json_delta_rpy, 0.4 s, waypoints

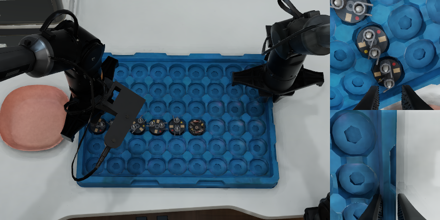R 271 -249 30, 1 0 -100, -9 -100 0, 12. L 238 84 69, 0 1 -100, -86 52 1, 18. Camera -160 -11 970, 40 -3 -91, -8 -100 0

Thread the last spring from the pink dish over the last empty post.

{"right": {"position": {"x": -0.2, "y": 0.0, "z": 0.0}, "rotation": {"roll": -0.5, "pitch": 0.0, "yaw": -0.2}, "grip": 0.00}, "left": {"position": {"x": -4.4, "y": -19.6, "z": 18.1}, "rotation": {"roll": -0.9, "pitch": -0.2, "yaw": 20.4}, "grip": 0.19}}
